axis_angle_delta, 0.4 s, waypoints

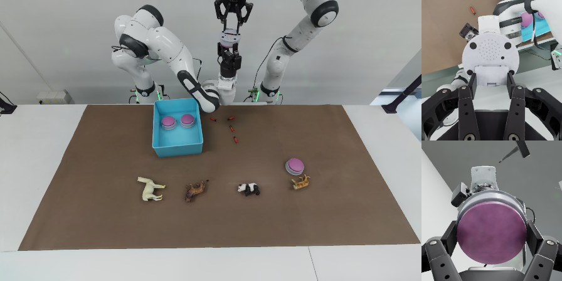R 260 76 479, 3 -6 100, 86 51 0, 79. L 236 82 508, 1 1 -100, -29 -96 -1, 49. Camera 1052 -27 891, -58 3 -81, 2 100 2

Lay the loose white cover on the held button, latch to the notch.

right position: 0.0 0.0 0.0; rotation: -0.29 -0.93 0.21 0.4; gripper: 3.9
left position: 0.0 0.2 0.0; rotation: -0.84 0.36 0.41 0.6; gripper: 3.0
